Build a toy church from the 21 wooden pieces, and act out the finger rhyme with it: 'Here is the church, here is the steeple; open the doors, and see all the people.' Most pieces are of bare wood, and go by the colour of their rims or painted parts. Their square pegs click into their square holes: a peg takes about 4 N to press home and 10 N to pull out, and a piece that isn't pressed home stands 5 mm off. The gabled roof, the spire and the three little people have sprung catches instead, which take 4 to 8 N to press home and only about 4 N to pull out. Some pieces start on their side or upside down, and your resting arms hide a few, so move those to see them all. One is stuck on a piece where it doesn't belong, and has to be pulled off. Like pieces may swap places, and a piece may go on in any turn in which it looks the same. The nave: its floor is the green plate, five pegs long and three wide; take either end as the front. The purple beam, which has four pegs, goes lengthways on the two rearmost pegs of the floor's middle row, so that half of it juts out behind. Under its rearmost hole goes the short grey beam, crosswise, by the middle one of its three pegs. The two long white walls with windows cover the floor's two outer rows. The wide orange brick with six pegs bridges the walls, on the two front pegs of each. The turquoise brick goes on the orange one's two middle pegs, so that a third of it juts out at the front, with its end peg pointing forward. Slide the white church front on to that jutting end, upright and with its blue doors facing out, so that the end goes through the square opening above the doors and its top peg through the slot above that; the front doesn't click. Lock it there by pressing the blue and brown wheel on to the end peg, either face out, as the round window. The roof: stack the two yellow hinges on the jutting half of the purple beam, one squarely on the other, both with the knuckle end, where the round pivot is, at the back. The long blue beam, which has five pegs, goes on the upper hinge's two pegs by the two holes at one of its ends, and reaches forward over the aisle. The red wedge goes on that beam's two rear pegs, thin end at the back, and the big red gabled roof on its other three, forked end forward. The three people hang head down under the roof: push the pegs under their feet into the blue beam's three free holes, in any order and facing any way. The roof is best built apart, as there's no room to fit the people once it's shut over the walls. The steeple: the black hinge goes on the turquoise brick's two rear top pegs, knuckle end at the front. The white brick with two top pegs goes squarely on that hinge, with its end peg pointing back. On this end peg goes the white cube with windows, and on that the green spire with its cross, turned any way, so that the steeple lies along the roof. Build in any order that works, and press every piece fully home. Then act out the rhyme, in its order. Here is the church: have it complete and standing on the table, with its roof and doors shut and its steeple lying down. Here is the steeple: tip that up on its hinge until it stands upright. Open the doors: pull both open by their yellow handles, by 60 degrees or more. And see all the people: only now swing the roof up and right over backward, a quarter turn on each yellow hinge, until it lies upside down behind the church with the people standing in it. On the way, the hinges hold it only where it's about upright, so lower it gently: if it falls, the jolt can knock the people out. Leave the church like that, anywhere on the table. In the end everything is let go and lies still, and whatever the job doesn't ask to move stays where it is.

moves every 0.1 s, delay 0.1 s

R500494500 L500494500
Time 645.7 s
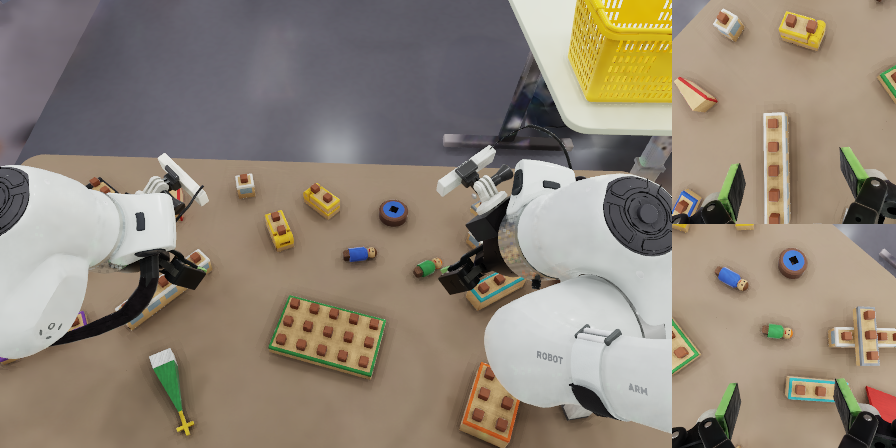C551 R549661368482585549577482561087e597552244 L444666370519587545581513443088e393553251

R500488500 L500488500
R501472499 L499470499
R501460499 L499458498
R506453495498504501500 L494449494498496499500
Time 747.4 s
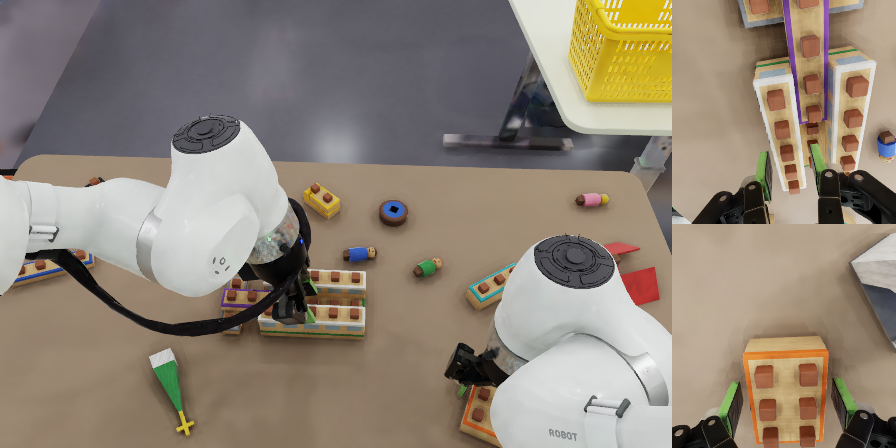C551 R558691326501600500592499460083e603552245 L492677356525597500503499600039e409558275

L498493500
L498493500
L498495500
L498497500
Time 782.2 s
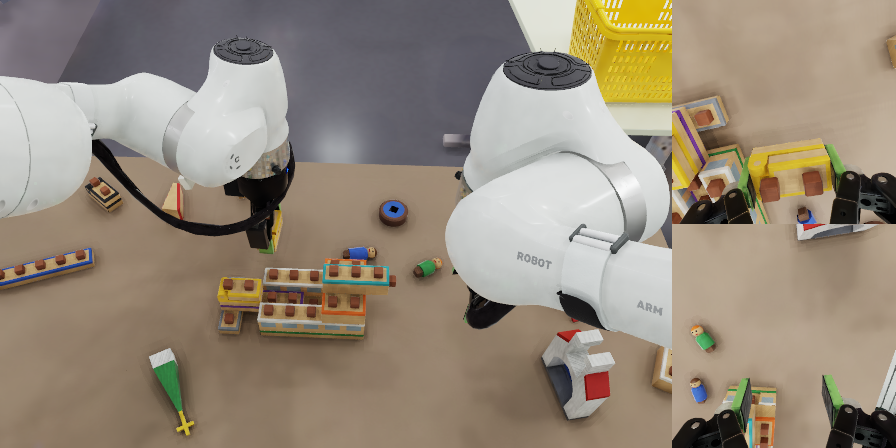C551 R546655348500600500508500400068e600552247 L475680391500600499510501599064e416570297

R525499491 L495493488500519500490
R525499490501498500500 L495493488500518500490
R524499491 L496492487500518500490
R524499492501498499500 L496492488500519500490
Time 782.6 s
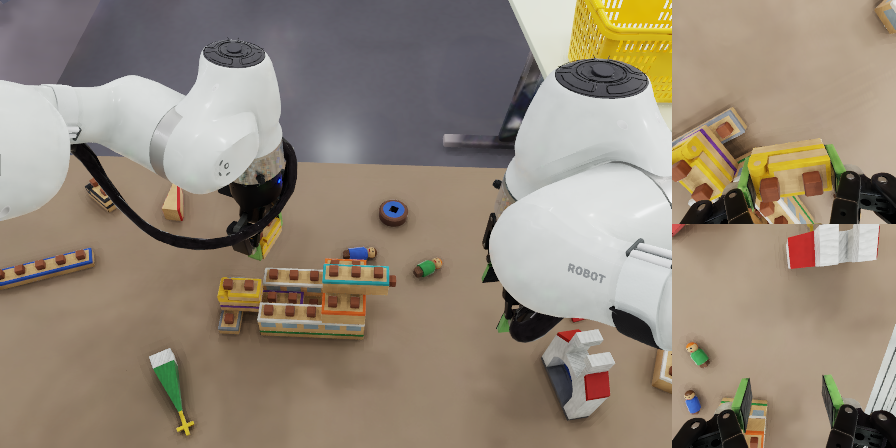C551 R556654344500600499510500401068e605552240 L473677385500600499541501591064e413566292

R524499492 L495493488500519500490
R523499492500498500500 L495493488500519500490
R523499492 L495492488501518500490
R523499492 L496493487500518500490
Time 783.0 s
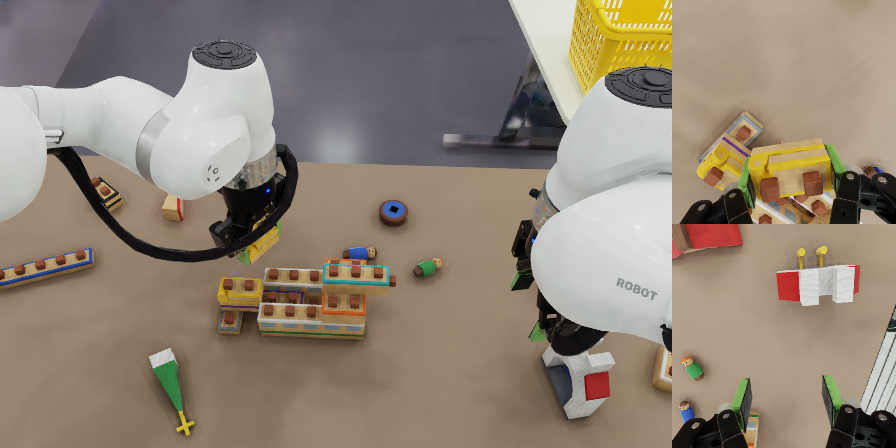C551 R564654341500600500512500401068e608553234 L471675381500600499562501578064e411563288

R521499492501498499500 L496493487500519500490
R520499492 L496493488500519500490
R521499492 L495492488500518500490
R521500493500499500500 L496492487500518500490
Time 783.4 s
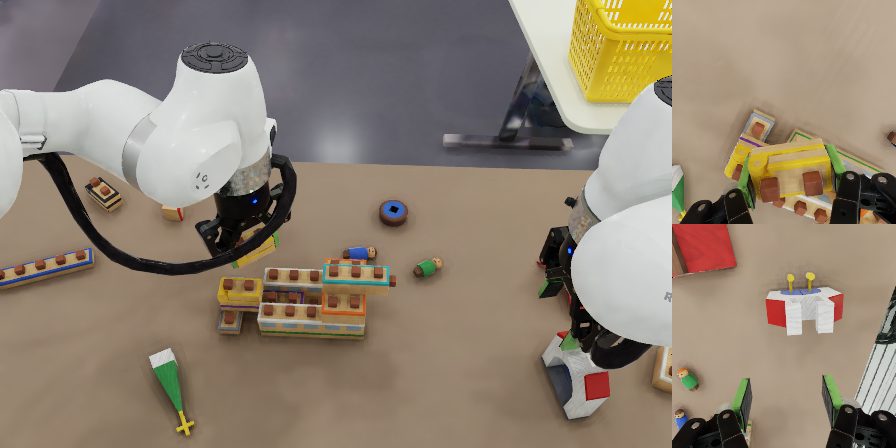C551 R573653337500600500514500401068e612555228 L470672376500600500583500556064e409560283

R520500493 L496492487500519500490
R517502494500498500500 L496493487500519500490
R515502494 L495493487500518500490
R512504496 L495492487500518500490
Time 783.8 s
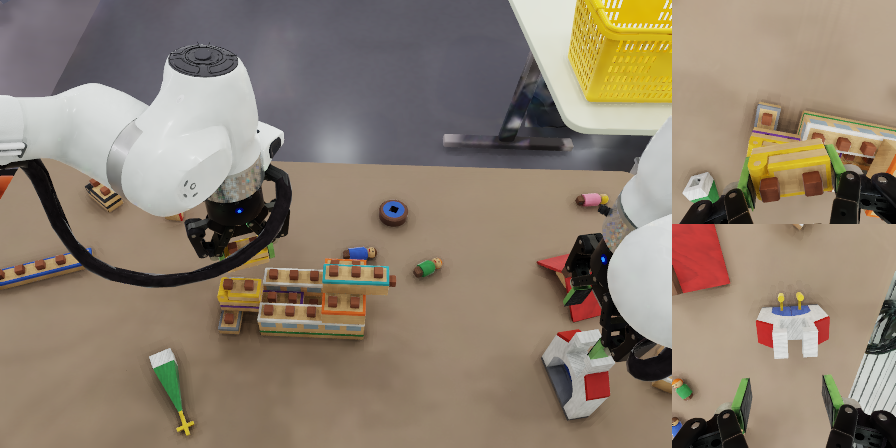C551 R580653335499600499516499401068e614557223 L468669371500600500595500530064e407558278

R511505496 L496492487500519500490
R508506497 L496495488499517500490
R505505499 L496499490499515500490
R503503500 L497504494500510500490
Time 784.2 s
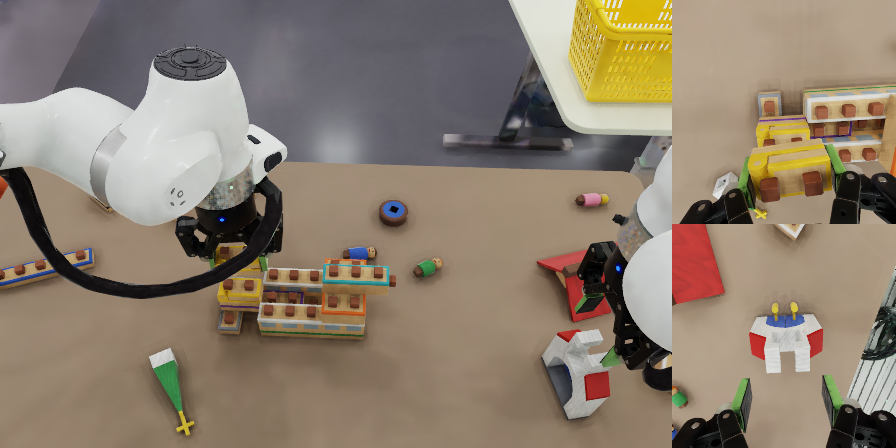C551 R584654333499600499516499401068e614557221 L467667366500600500600500507064e405556273

R502503500 L499506497500505500490
R502503500 L500507498
R502503500 L500506500500502500490
R502502500 L500506501
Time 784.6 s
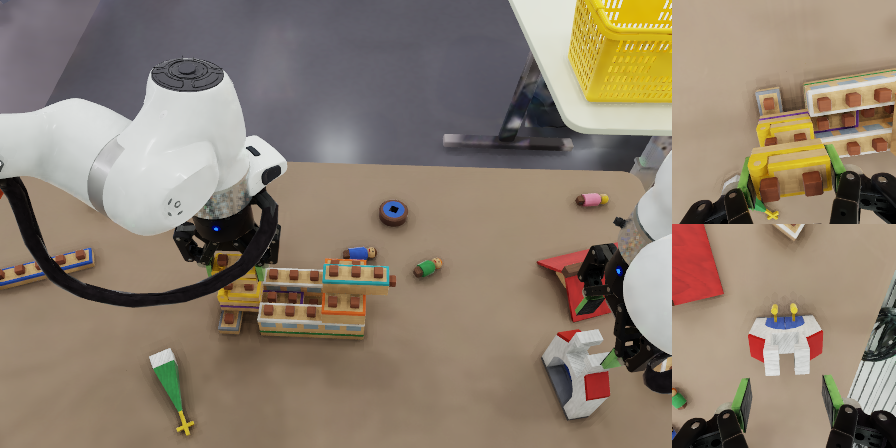C551 R584655333499600499516499401068e614557221 L466669364500600500600500497064e405556272

R502503500 L500507501
R501502500 L500506501
R501502500 L500503501
hold
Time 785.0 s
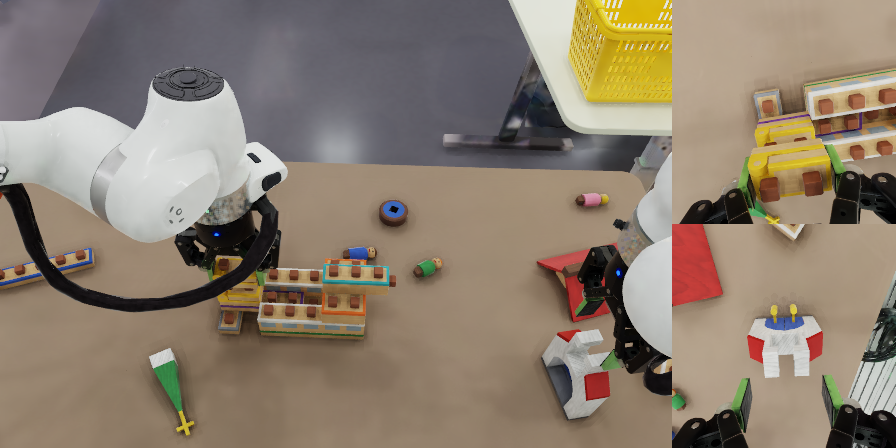C551 R584656333499600499516499401068e614557221 L466671364500600499600500496064e405556273

hold
hold
hold
hold
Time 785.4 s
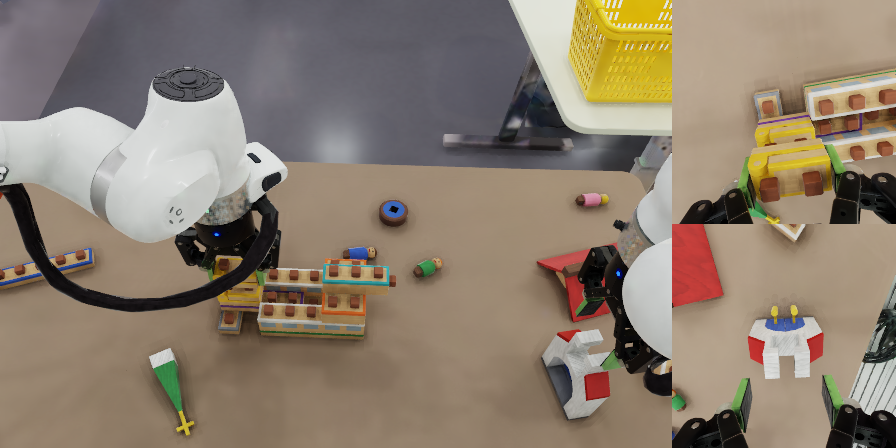C551 R584656333499600499517500401068e614557221 L466671364500600500600500496064e405556273

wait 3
L499501500
L498503499
L498504499
L499504500
L500504501
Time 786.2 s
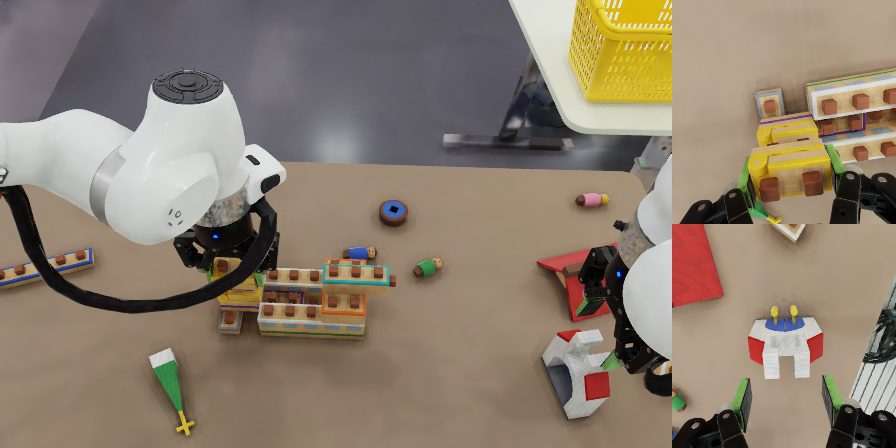C551 R585656333500600500517500401068e614557221 L465672364500600500600500496064e405556273

L500505501
L501506501
L501506501
L500504500
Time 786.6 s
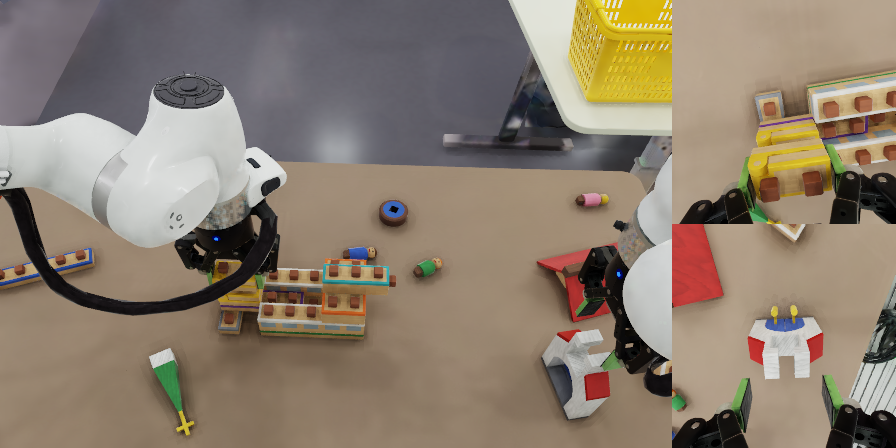C551 R584656333500600500517500401068e614557221 L465674364500600500600500496064e405557274

L500504500
hold
hold
hold
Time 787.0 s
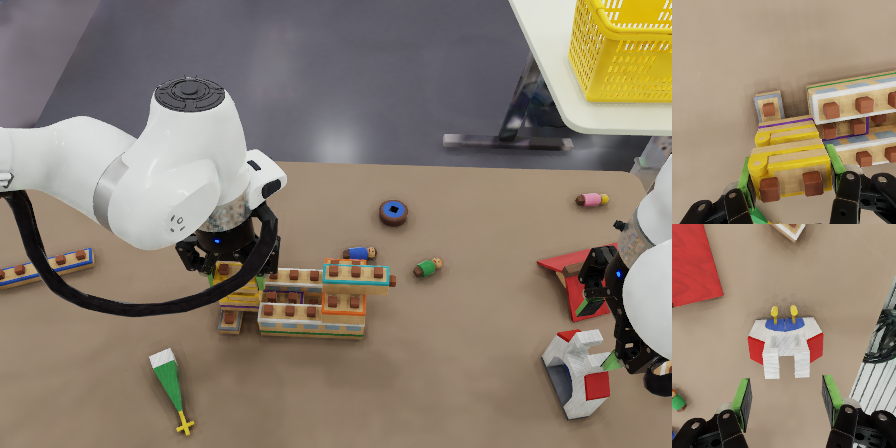C551 R584656333500600500517500401068e614557221 L465675364500600500600500496064e405557274

L500504500
L500507500
L500508500
L500508500500499500490
L500508500
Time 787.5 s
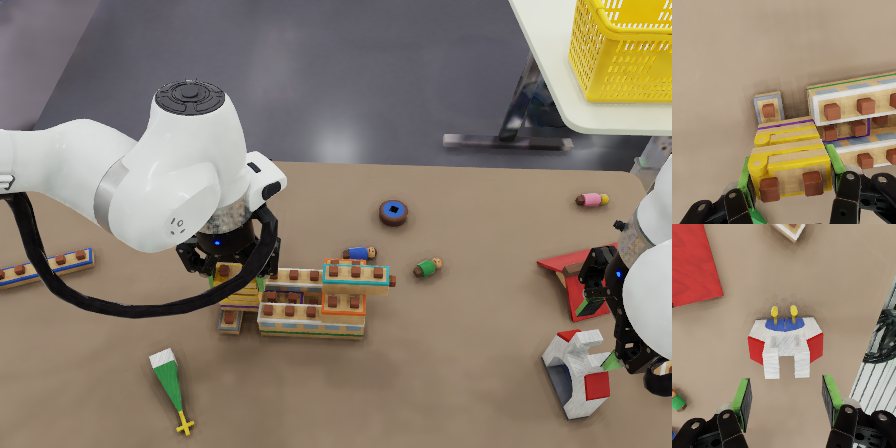C551 R584656333500600500517500401068e614557221 L465675364500600500600500496064e405557275

L500506500
L500500500
hold
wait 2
R502505500 L500500500500500500514
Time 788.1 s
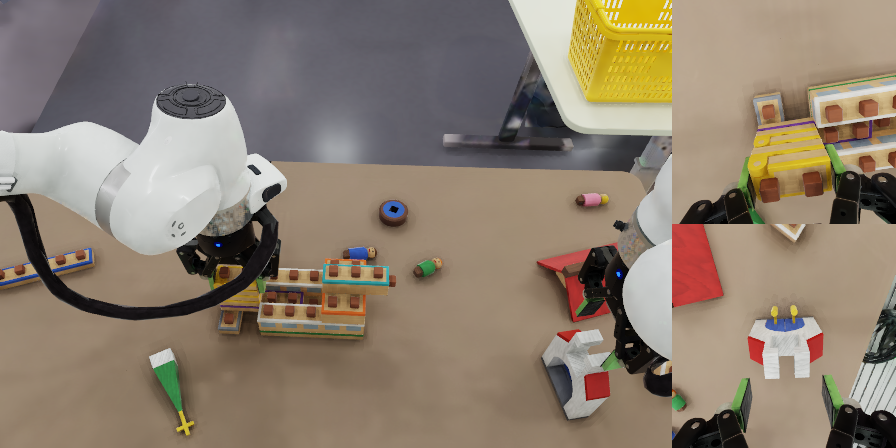C551 R584656333500600500517500401068e614557221 L465676364500600500600500497064e406557275

R504511500501500499500 L500500500500500500512
R504519501 L500500500500500500512
R502523501 L500500500500500500505
R500519502 L500493500
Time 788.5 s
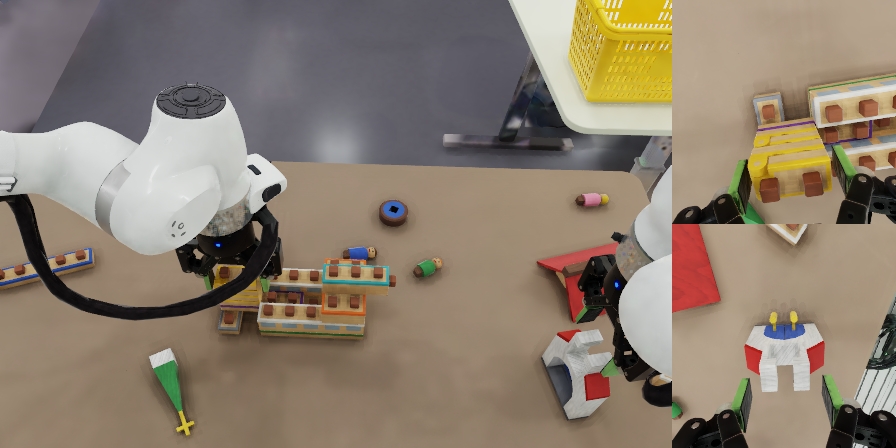C551 R586661333501600501517500401068e614557221 L465676364500600500600500497076e406557275

R500513502 L500486500
R500505501 L500481499
R501502501 L500482498
L500487499
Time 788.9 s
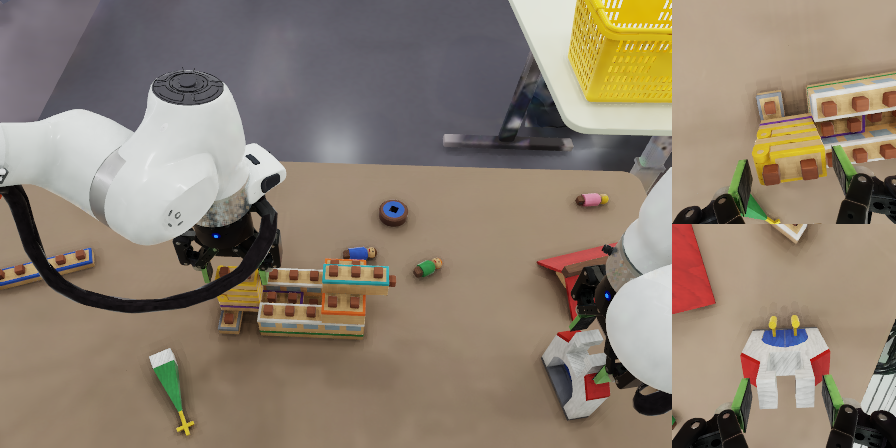C551 R586666333501600501516501401068e612556224 L465671364500600500600500497076e405556273

L500490499
L500493499
L500493499
L500493499
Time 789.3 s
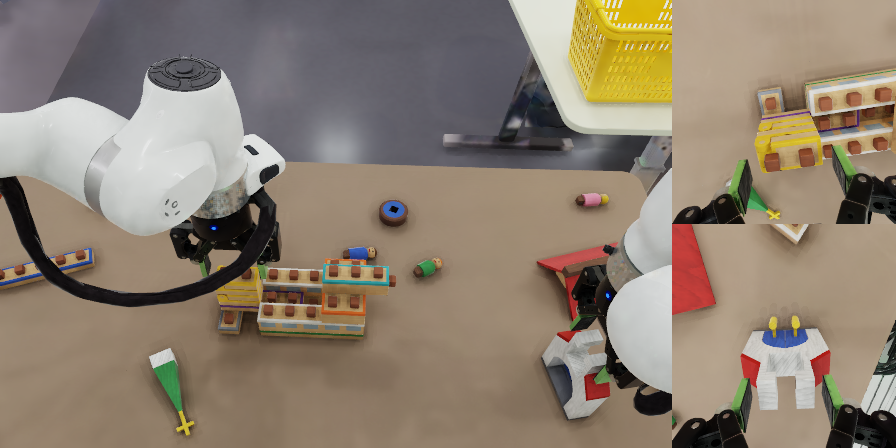C551 R586666333501600501516501401068e612556224 L465668364500600500600500497076e404556271

L500491499
L500491498
L500493499
L500496499
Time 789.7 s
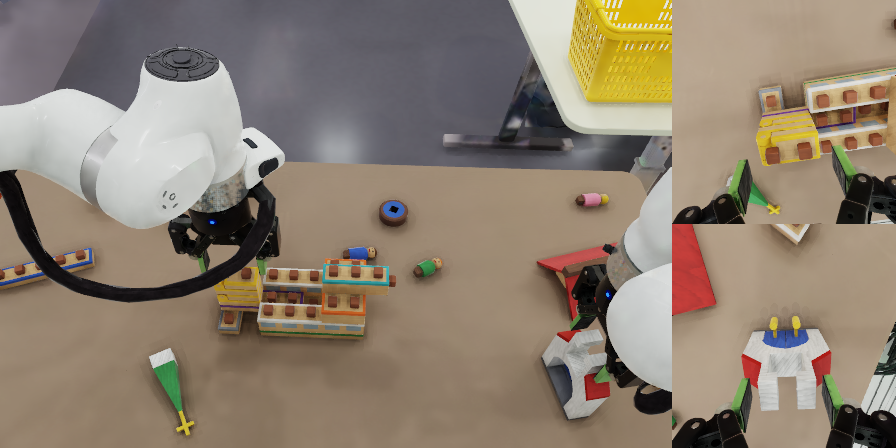C551 R586666333501600501517500401068e612556224 L465665364500600500600500497076e404556270

hold
hold
hold
hold
hold
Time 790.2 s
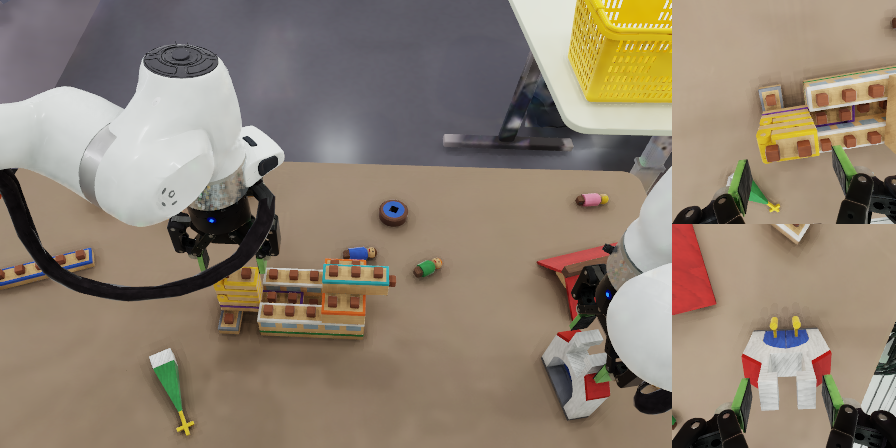C551 R586666333500600501517500401068e613556224 L465664364500600500600500497076e404555270

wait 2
R500500500500500500460
R500500500500500500460
R500500500500500500460
R500500500500500500460
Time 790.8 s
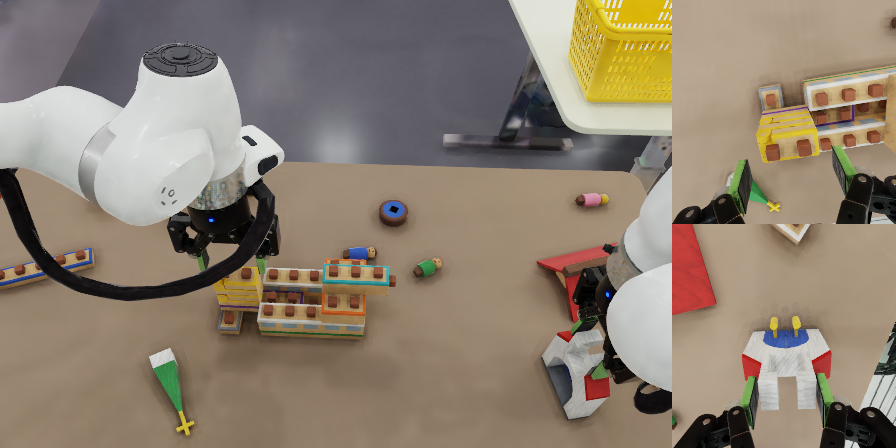C551 R586666333500600501517500401053e613556224 L465664364500600500600500497076e404555270

R500500500500500500460
R500500500500500500460
R500495500500500500460
R500490500
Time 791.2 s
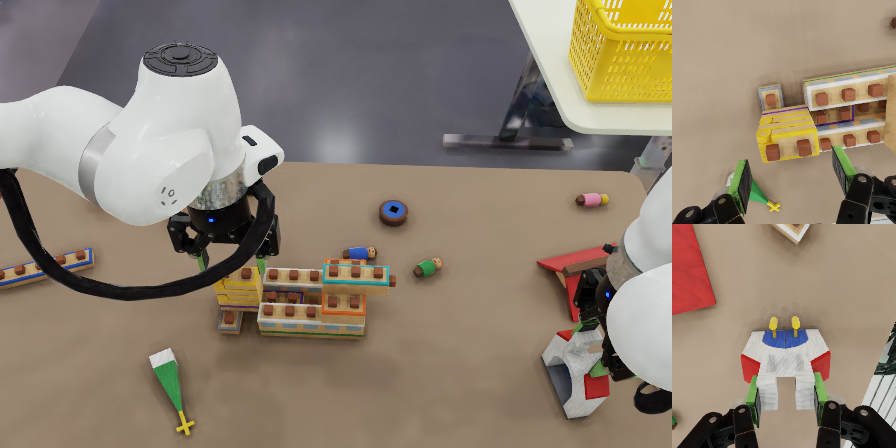C551 R586666333500600500517500401049e613556224 L465664364500600500600500497076e404555270

R496482501
R492477502
R483480506500502501490
R478485510
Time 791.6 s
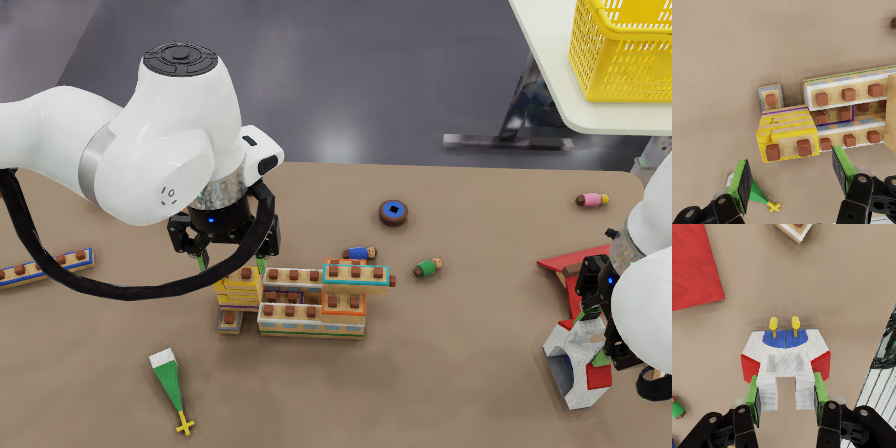C551 R585660334501600501517501401049e613557223 L465664364500600500600500497076e404555270

R474492512499502500490
R474493513499503500490
R473494513499503500490
R474495513500503500490
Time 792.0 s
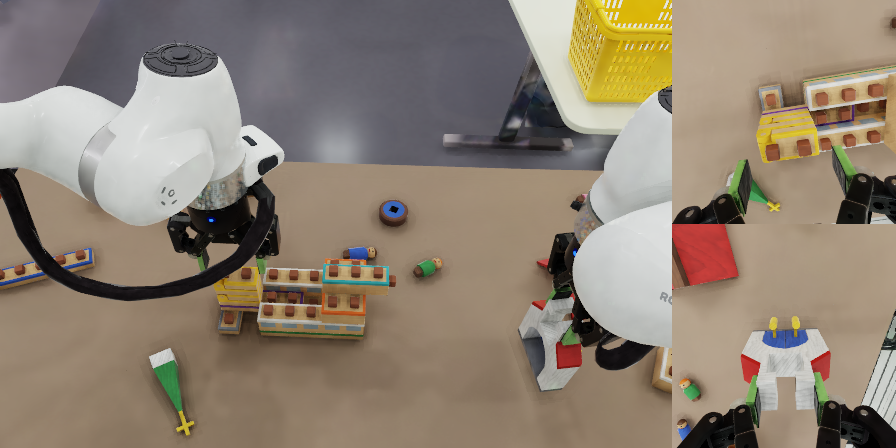C551 R574655340500600500512500401049e610554230 L465664364500600500600500497076e404555270

R473498513500503500490
R472499514500503501490
R473499513500503501490
R473499514500503500490
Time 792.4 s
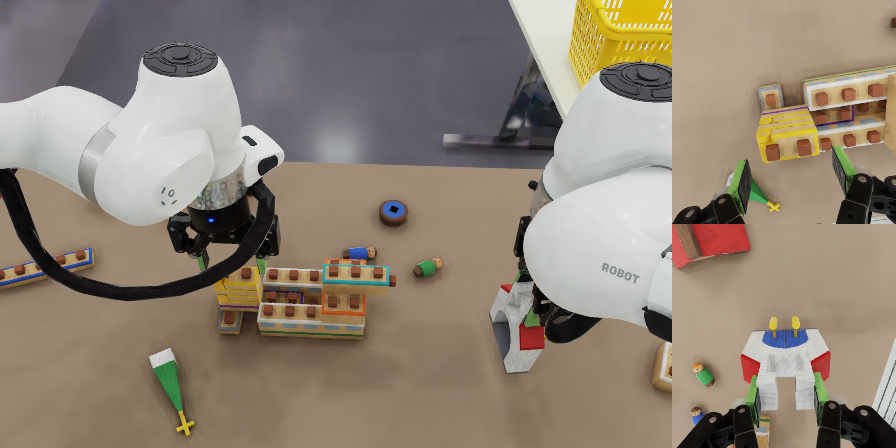C551 R565655345500600500509500400049e606553237 L465664364500600500600500497076e404555270

R472499513500503500490
R472499514500503500490
R473500514500503501490
R474501513500503501490
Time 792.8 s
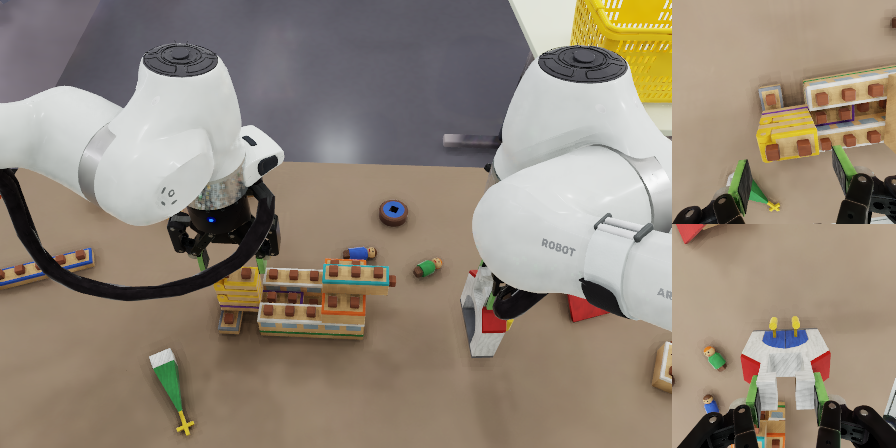C551 R553655352501600501504501400049e600552247 L465664364500600500600500497076e404555270

R475506512
R475509512500502500490
R476514512500503500490
R477515512500503501490
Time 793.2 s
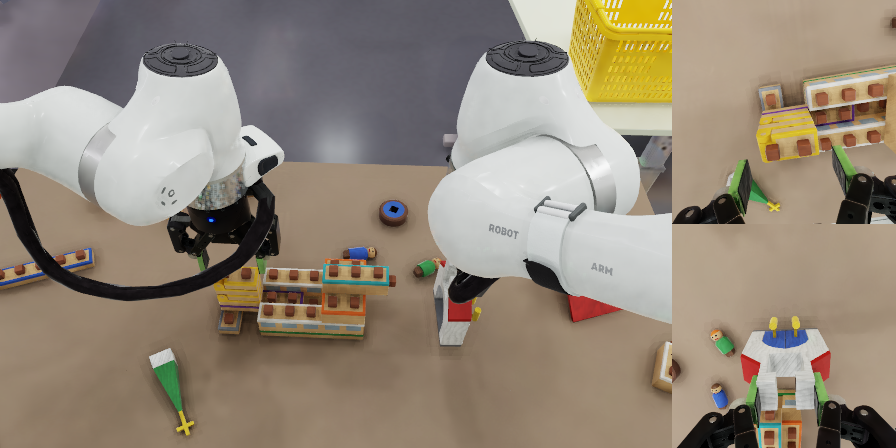C551 R543658357501600501500501400049e594552255 L465664364500600500600500497076e404555270

R479514510
R481510508500502501490
R484506505
R486503503
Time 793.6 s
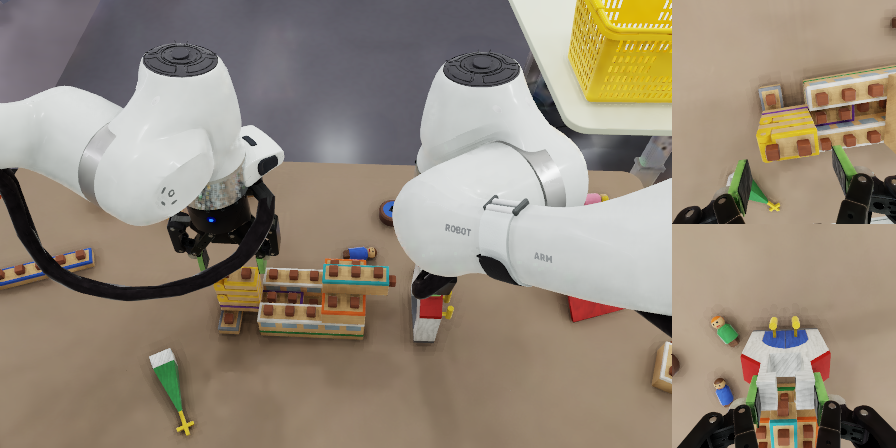C551 R536663361500600501497501400049e590554262 L465664364500600500600500497076e404555270

R488502502
R489501501
R491501501
R492500502
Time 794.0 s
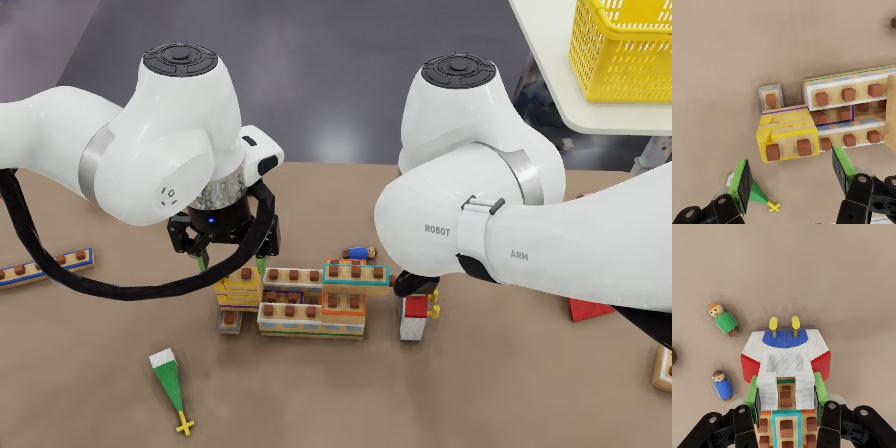C551 R531665362500600500497501400049e588555265 L465664364500600500600500497076e404555270

R495499501
R494499500
R494499499
R493499500
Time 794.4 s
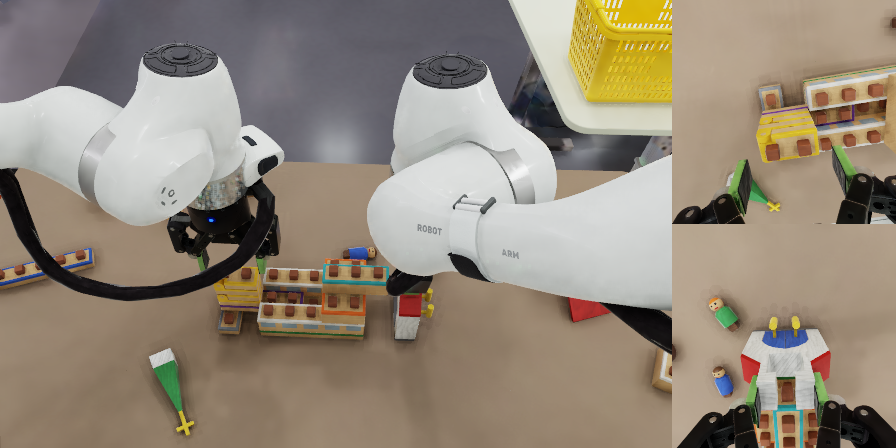C551 R529665362500600501497501400049e587555266 L465664364500600500600500497076e404555270

R496499500
hold
hold
hold
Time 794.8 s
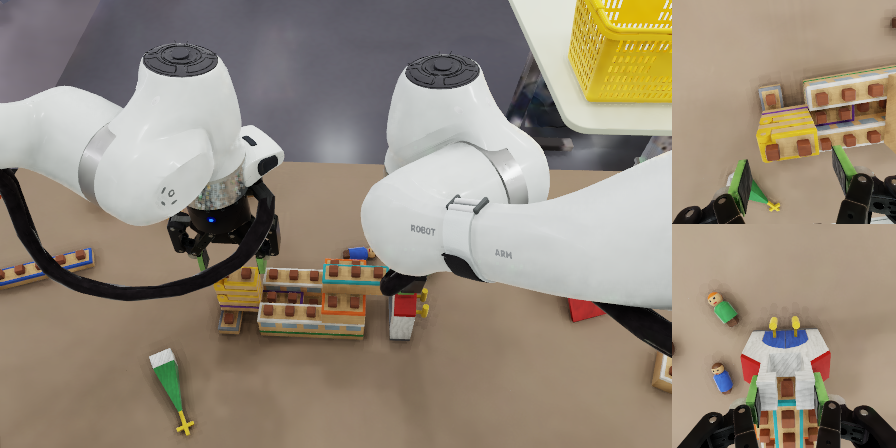C551 R528665362500600501497501400049e586555267 L465664364500600500600500497076e404555270

R498500499
R496501499
R496502500
R496501501
R495500501
R493500500
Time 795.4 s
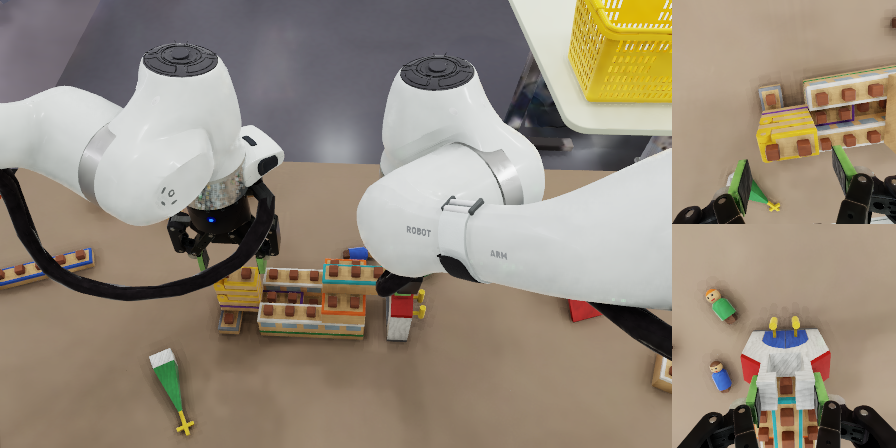C551 R526666362500600501497501400049e586555267 L465664364500600500600500497076e404555270

R491501500
R489500501
R488500501
R490500500
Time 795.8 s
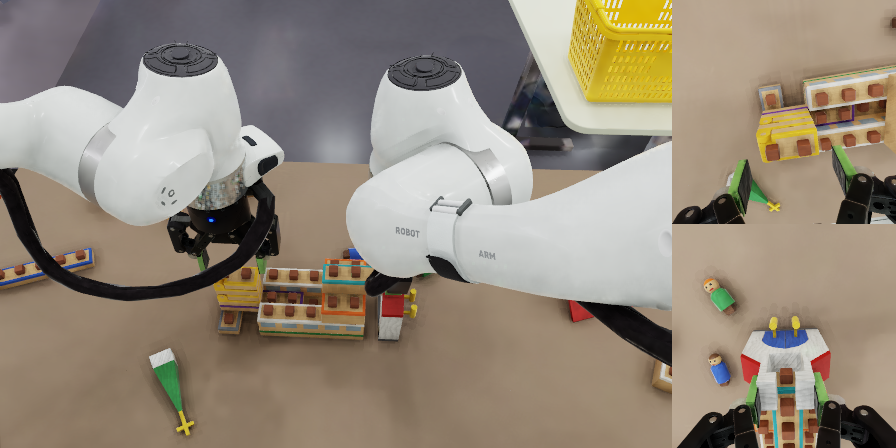C551 R523666362500600501497501400049e585556268 L465664364500600500600500497076e404555270

R493500500
R493500500
R492500500
R494500500
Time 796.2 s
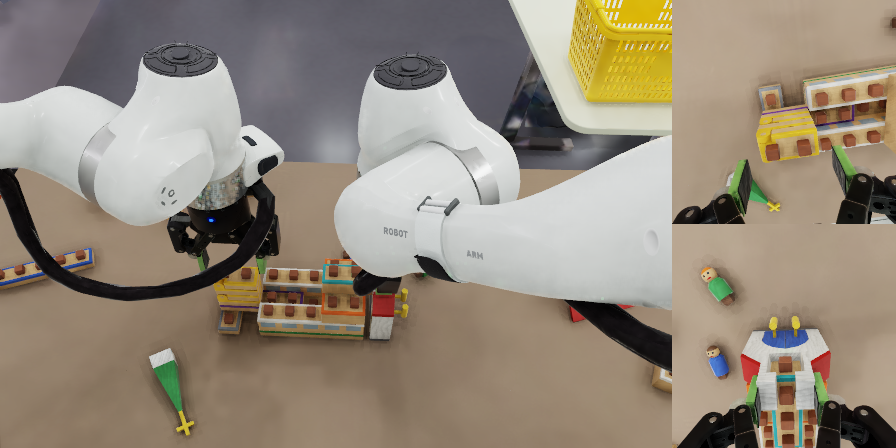C551 R519666362500600501497501400049e583556270 L465664364500600500600500497076e404555270

R496500501
R496500501
R497501500
hold
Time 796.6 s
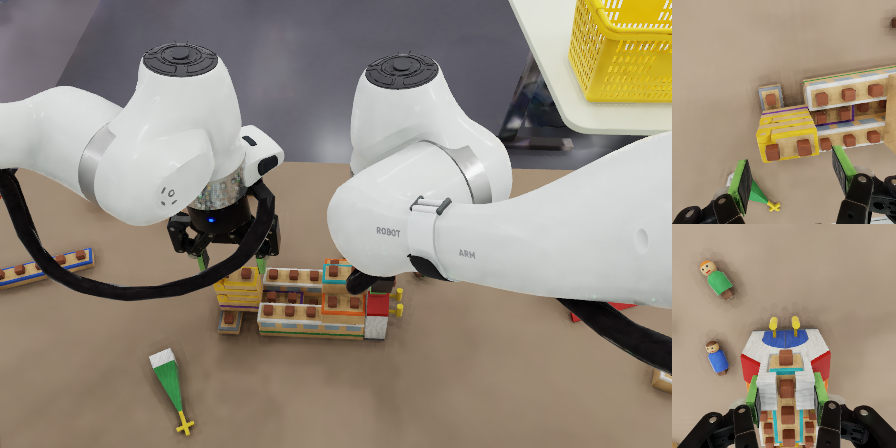C551 R518666363500600501497501400049e583557270 L465664364500600500600500497076e404555270

hold
hold
R500500500500500500522
R500500500500500500522
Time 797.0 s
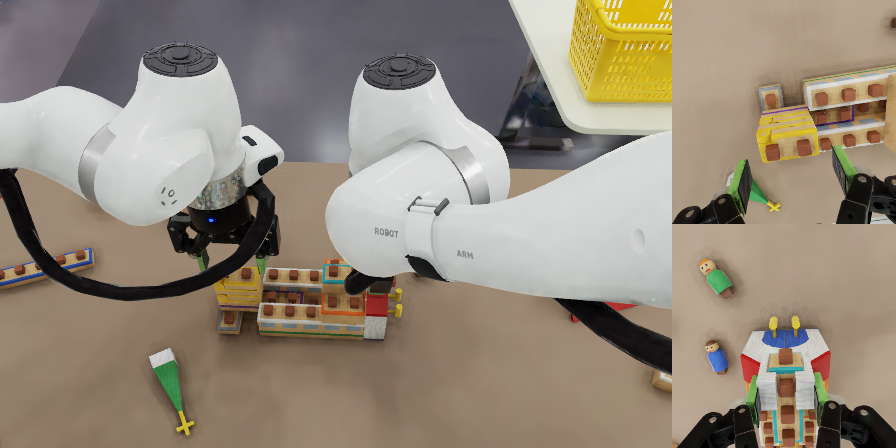C551 R518666363500600501497501400049e582557270 L465664364500600500600500497076e404555270

R500500500500500500522
R500500500500500500516
R500495500500500500507
R500490500
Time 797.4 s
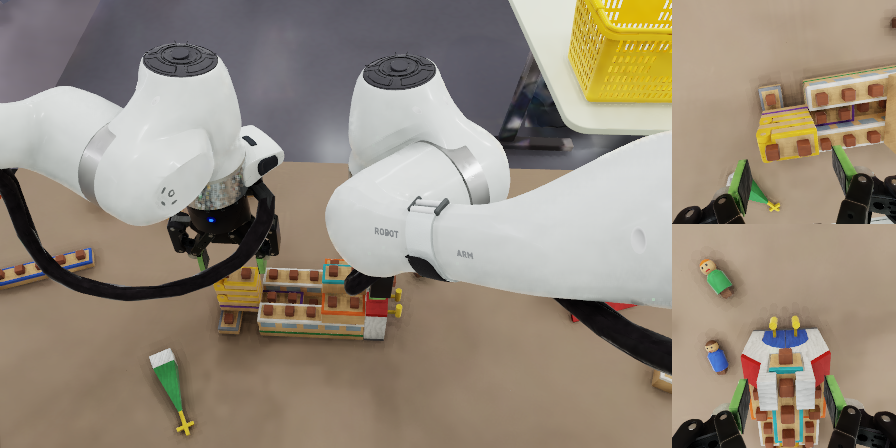C551 R518666363500600501497501400071e583557270 L465664364500600500600500497076e404555270

R501482503499497500500
R501478507499494500500
R503481515497489501500
R503486520496485501500
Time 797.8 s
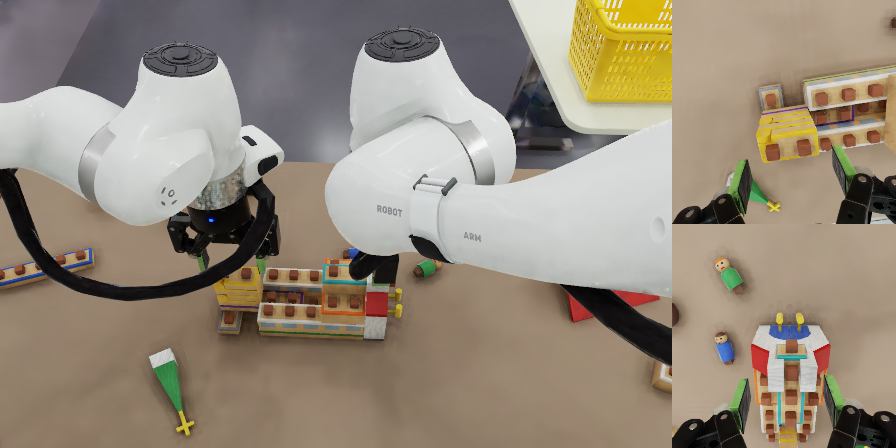C551 R518660364500600501501501400070e583557270 L465664364500600500600500497076e404555270

R504493526496483502500
R503494528496482502500
R503495526496482502500
R503496527495482502500
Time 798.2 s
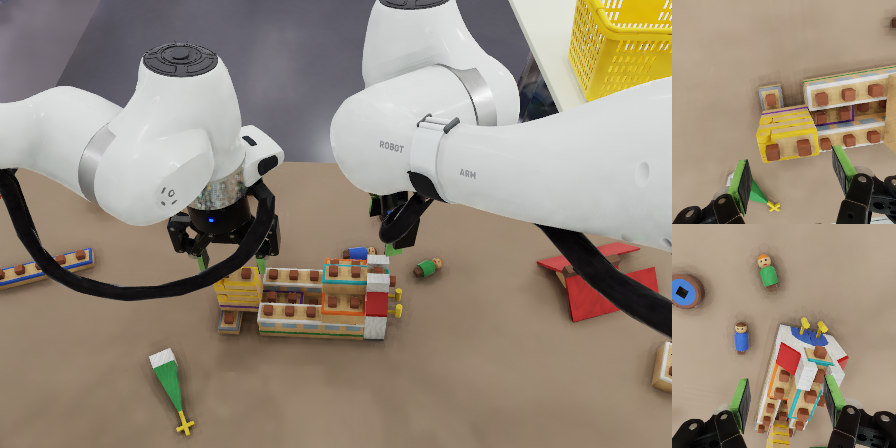C551 R520655375499600495529496404070e581560277 L465664364500600500600500497076e404555270

R502499527496481503500
R503500528496481503500
R503499527496482503500
R503499526496482503500
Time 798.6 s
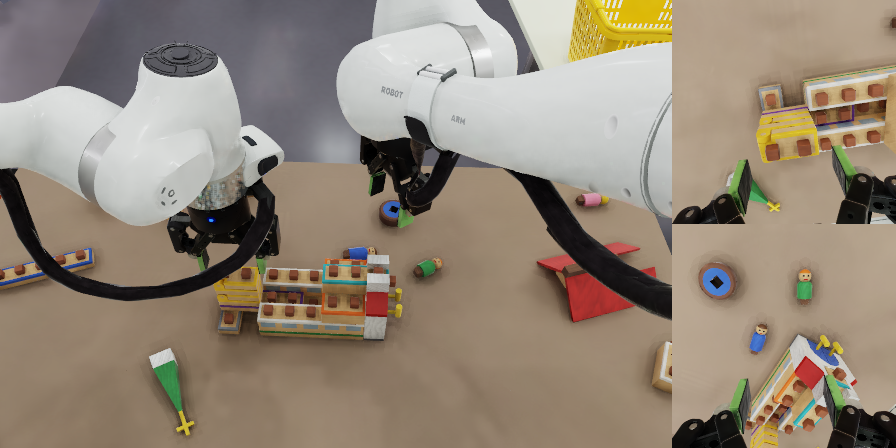C551 R522655386497599490554493416070e579566287 L465664364500600500600500497076e404555270

R502499527496481504500
R503500527496481504500
R502502526496483504500
R502505525497484504500
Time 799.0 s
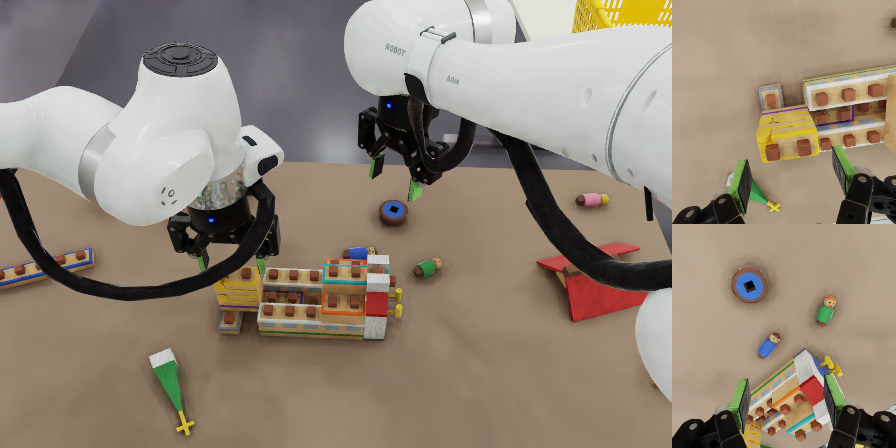C551 R524655396496599484575492434070e577574298 L465664364500600500600500497076e404555270

R501512521497486504500
R501517518497488504500
R501523516498489503500
R501524515499490503500
